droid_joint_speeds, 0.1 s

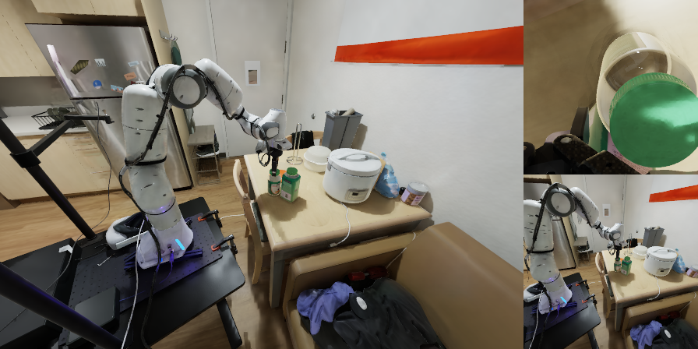R joints 4 15 1 -119 -2 134 46, 579 42 149, -1 0 -100, 66 75 -1, 88. Camera 62 -611 695, 45 69 -56, 84 -55 0

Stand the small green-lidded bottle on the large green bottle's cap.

[0.00, 0.01, 0.00, 0.01, 0.00, 0.00, 0.00, 0.00]
